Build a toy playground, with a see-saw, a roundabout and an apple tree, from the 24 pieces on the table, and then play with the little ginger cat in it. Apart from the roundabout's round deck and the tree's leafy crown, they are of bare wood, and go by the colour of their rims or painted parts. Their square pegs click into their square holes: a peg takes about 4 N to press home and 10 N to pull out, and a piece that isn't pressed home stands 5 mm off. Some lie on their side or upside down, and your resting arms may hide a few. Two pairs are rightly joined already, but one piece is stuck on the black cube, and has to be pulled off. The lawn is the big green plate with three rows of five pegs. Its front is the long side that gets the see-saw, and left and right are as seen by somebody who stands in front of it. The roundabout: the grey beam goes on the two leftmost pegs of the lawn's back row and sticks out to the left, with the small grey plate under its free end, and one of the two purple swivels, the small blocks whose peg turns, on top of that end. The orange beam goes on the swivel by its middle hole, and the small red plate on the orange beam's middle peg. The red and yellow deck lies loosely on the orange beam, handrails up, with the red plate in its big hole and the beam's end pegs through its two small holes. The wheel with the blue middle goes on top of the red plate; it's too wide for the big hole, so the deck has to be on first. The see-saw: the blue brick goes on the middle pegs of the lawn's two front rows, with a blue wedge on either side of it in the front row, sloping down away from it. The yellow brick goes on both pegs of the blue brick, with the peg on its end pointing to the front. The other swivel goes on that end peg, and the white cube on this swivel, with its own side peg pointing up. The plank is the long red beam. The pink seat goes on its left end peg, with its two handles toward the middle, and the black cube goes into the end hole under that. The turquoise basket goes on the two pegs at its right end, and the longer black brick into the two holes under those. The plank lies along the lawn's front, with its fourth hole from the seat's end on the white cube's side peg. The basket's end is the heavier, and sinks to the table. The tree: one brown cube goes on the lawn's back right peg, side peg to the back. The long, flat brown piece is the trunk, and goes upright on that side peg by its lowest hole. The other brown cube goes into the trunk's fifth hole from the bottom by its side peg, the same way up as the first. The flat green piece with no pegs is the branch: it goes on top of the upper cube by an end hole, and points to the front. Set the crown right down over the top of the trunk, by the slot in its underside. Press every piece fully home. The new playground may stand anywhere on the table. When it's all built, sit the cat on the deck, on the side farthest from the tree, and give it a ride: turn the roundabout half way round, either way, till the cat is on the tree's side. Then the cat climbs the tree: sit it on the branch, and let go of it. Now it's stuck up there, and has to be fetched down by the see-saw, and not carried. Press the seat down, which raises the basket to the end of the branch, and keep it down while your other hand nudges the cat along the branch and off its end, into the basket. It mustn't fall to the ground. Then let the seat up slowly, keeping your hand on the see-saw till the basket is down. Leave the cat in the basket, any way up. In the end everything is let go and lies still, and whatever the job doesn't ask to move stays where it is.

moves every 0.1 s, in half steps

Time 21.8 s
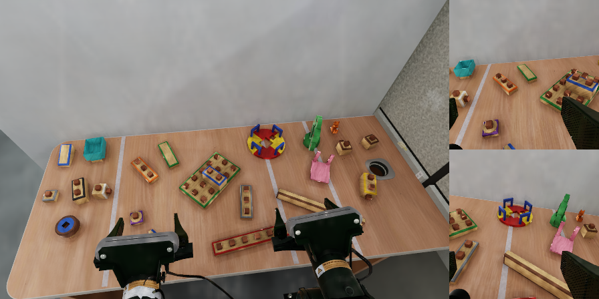C553 R540630309491538592598487515100 L462626300485530594599510513100

R504486502494502499500 L494488499492496499500
R510474503488506501500 L486474498484492498500
R515452508478510500500 L476448501470484495500
R521440510474514499500 L467428506461480492500
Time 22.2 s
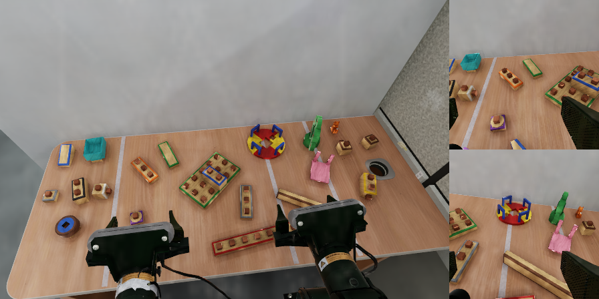C553 R541625309493545589598489514100 L459621300480541589598511518100

R525436515470514499500 L453408523441476484500
R524440519470514501500 L443398540430474476500
R534424536455518503500 L438412552431480470500
R545406551443522506500 L440432556439486467500
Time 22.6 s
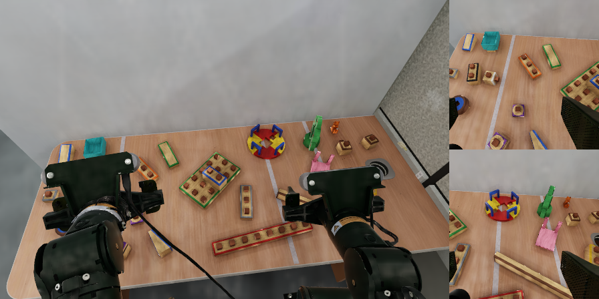C553 R546613314501562578599492506100 L448605306475572564596508528100

R548412562441520510500 L453460547453492471500
R546428561447516510500 L464476538465496474500
R539458549457512509500 L477488524478498481500
R530472537467508508500 L486494517487500487500
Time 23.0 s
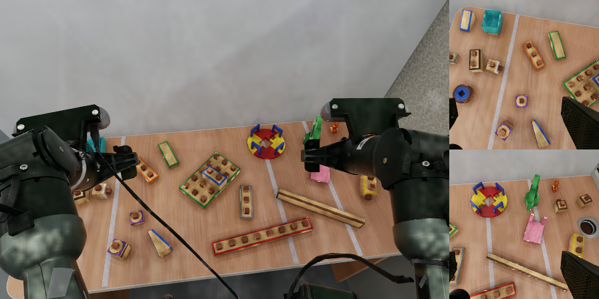C553 R553602323504580560600497498100 L442601312482586548595502531100

R522486522477504508500 L495498510493500491500
R514492516483502504500 L501496506
R507494507492502503500 L504496504
R504496504 L504498504
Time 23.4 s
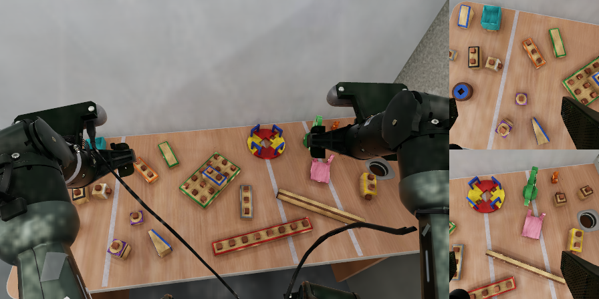C553 R555600326502586550600500496100 L441601313484588545595501531100

R504498500 L504498504
R504498500 L502498504
R504498500 L502498504
L502498504
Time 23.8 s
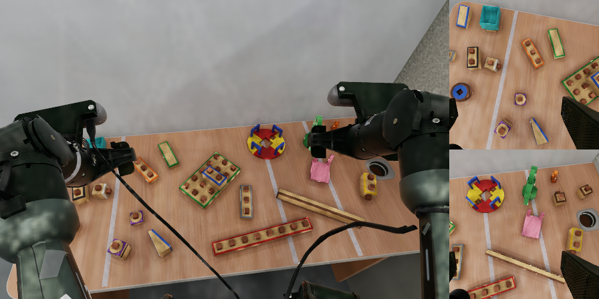C553 R556600326502587550600500496100 L441601313485588545595500531100

hold
hold
hold
hold
hold
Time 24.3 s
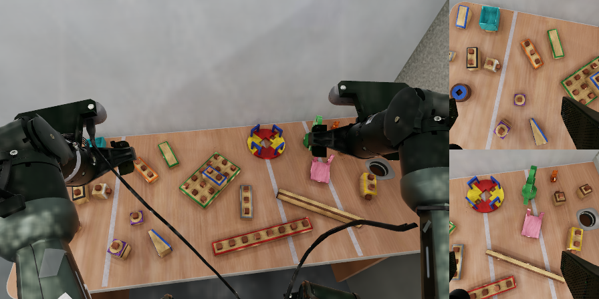C553 R556600326502587550600500495100 L441601313486588545595500531100

R507512509500504500489 L507508511498508500500
R512526515500510498489 L514516522496514500500
R525550527502520498471 L530528541494526499493
R534572536504530498476 L540538557492536501493
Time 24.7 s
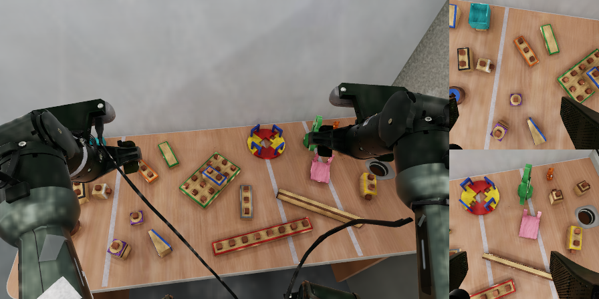C553 R558605329505587549599501489072 L444604317491590543597500522097

R533572534506528497483 L562556575490550503488
R527562529506522497493 L579568585488558503491
R518542520506514497500 L596578581488562503488
R511528513504508496500 L603582574488562503492
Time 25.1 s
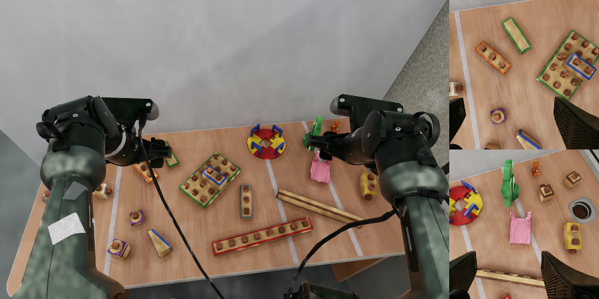C553 R562614333512586550597501476060 L457615329503593536600500490084

R505516509504504496500 L610586560489562505491
R502508504 L615588549487562505494
R502506502 L619590535487560505500
R500506502 L620592523489558505500
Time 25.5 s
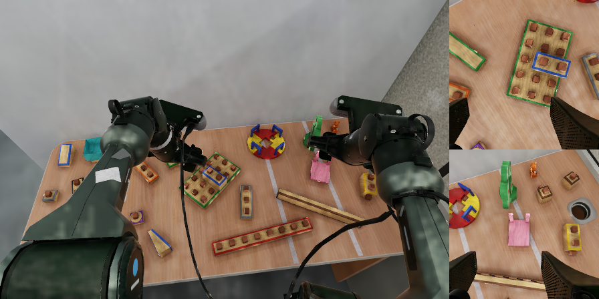C553 R562615333513585551597501475060 L474628336512596527592500461078

R500506500 L605584515491550505500
R500506500 L590578508493542505500
L560566505496526504500
L538556504500516502500
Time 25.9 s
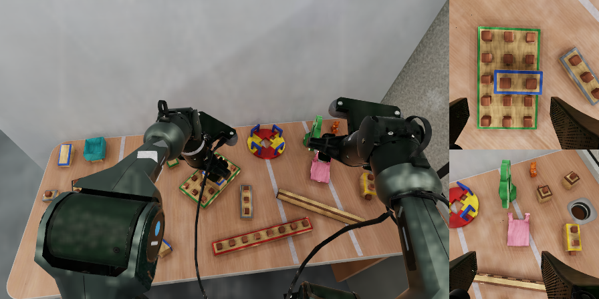C553 R562616333513585551597500475060 L489642339515597518579499439078

L518540504500506500500
L510528503
L506516501
L504510498
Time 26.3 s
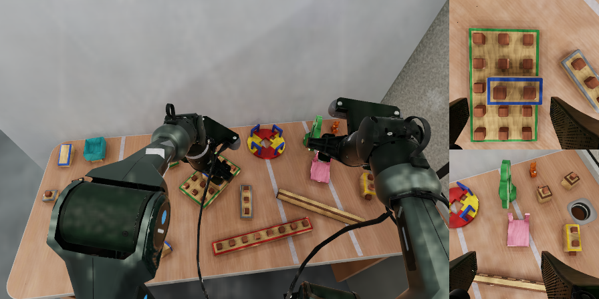C553 R562616333513585551597500475060 L491646340516597518578499438078

L502506496
L502504496
L502504496
hold
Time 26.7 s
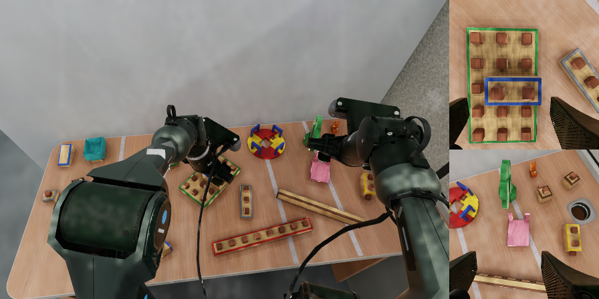C553 R562616333513585551597500475060 L491647339516597518578499437078

hold
hold
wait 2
L504506502502502500500
L510512505504502502500
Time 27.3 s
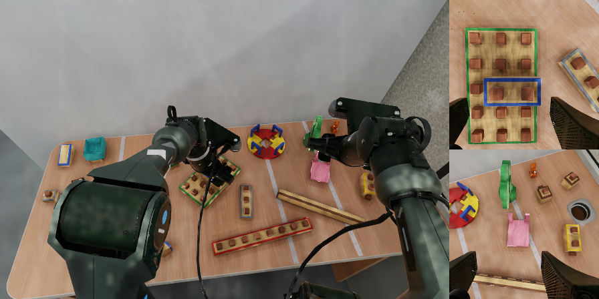C553 R562616333514585551597500475060 L492647339516597518577499437078

L511524509
L509534509
L503536508
L501534508
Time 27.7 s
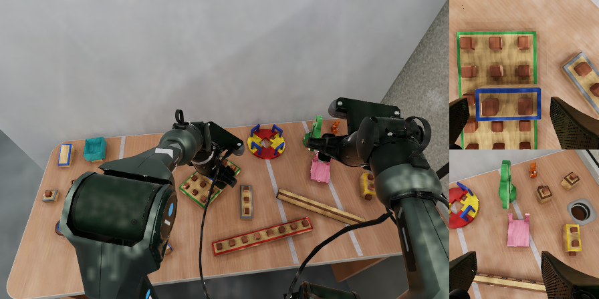C553 R562616333514585551597500475060 L493652340515597519577500436078

L501524506
L502516504
L502510502500500500460
L500506502500500500460
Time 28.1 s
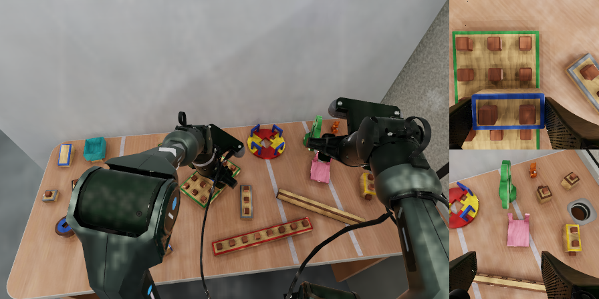C553 R562616333514585551597500475060 L493654341515597519577501436064

L500504500500500500460
L500504500500500500460
L500504500500500500460
L500504500500500500460
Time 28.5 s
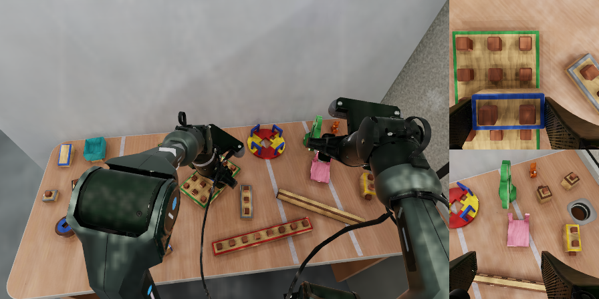C553 R562616333514585551597500475060 L493655341515597519577501436063

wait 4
L500490500
L500476500
L503458492500490500490
L505442487498478500490
L508454485500464500490
L508474485504456500490
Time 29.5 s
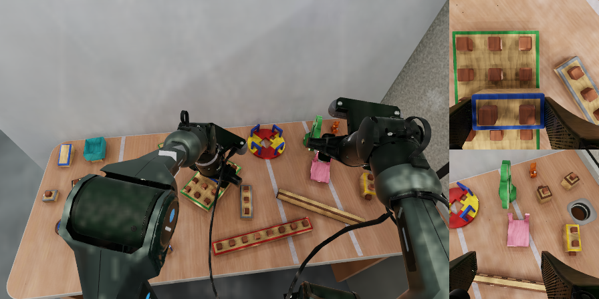C553 R562616333514585551597500475060 L495651338513597519584499446063

L503502492504466500490
L500518498504480500490
L497514508506492501490
L497510510506498501490
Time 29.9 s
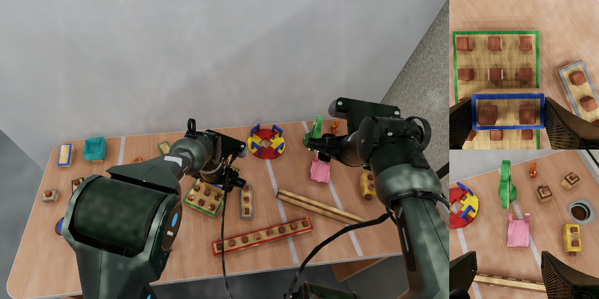C553 R562616333514585551597500475060 L496654336511597520590500456063

L497502510
L497502506
L496502504
L496504504
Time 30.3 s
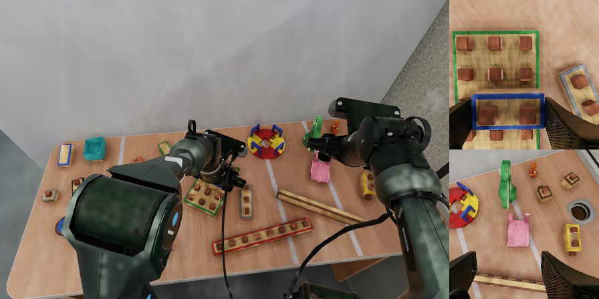C553 R562616333514585551597500475060 L496654337511597522590500456063

L496502504
L496502504
L496502504
L496502502
L496502504
L498502502
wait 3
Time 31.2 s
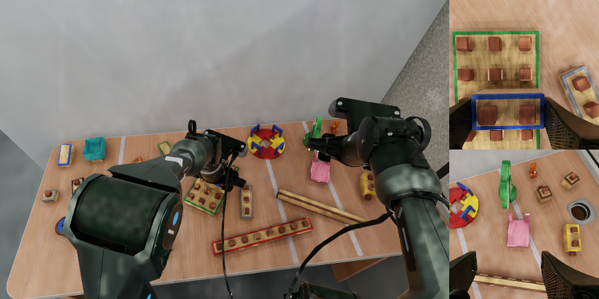C553 R562616333514585551597500475060 L496654338511597523590501456063

hold
hold
L498500498498500500520
L498500498498500500520
L498502498498500500517
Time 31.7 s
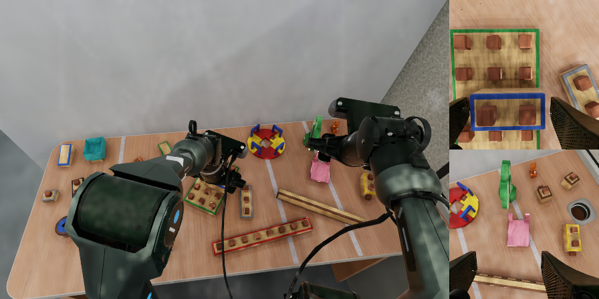C553 R562616333514585551597500475060 L495655337510597522590500456079

L500496500
L500494500
L500494500
L500494500
L498480496
L499464494
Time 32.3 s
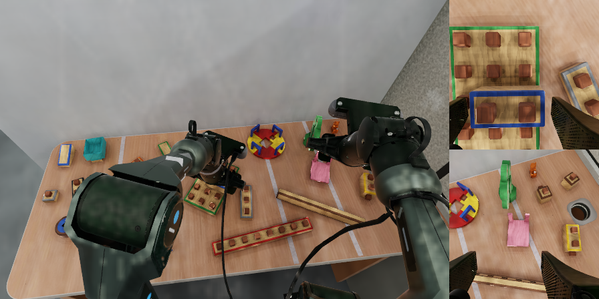C553 R562616333514585551597500475060 L495655337510597521590500456080

L479446494502490500500
L460434496502478498500
L418436499500452498476
L385442502498430498476
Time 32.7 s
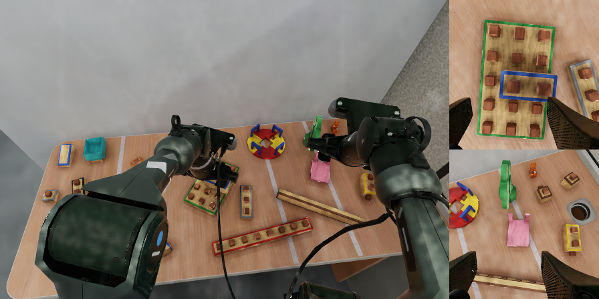C553 R562616333514585551597500475060 L487646335507597522596499471066

L366450495496416498483
L363452487496412498494
L363454483498410498500
L363458483500410500500
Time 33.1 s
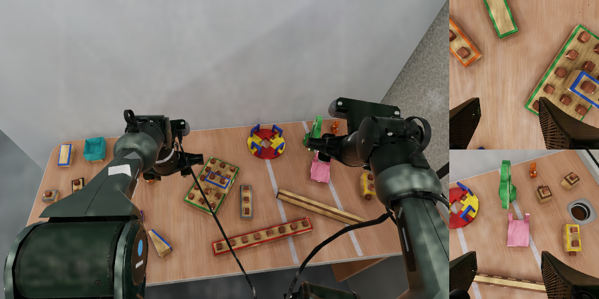C553 R562616333514585551597500475060 L464639333497598520598499520056

L360464491500410500500
L358470497502412500500
L350482506502412500500
L348496514500414500500
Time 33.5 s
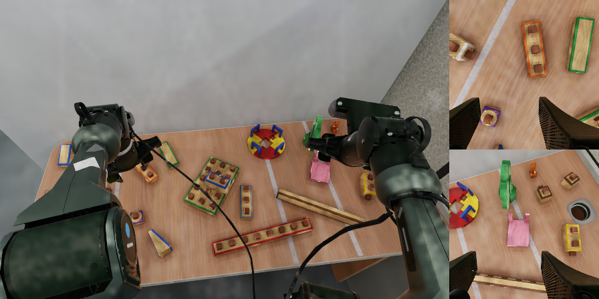C553 R562616333514585551597500475060 L440635333487598516576499564056

L345508519500416502500
L347516522500420502500
L346524513502424502500
L347530505502428502500
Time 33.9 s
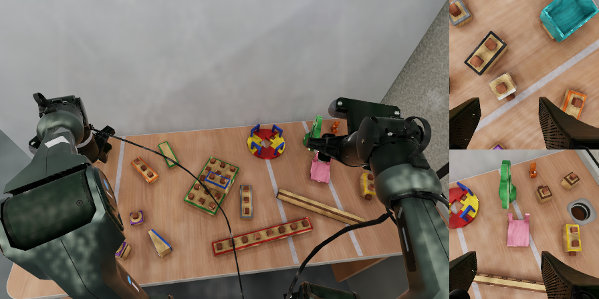C553 R562616333514585551597499475060 L415638336480598508541500591056

L348538491502430504500
L349540482502432504500
L370544476502442504500
L388544474502450504500
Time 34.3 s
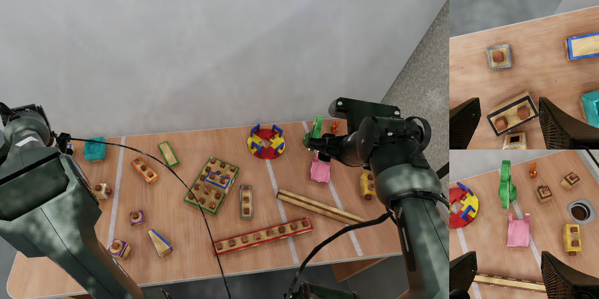C553 R562616333514585551597499475060 L393645334477597501509501600056

L426544482502468504500
L451542493502480502500
L474530503502492502500
L483520508
